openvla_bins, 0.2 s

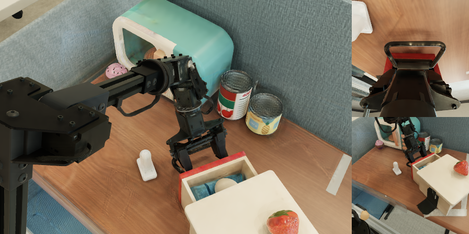R 44 68 622, 23 88 41, 90 -35 25, 47. Camera 600, 0 -62 -78

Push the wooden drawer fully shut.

137 143 115 126 128 129 255
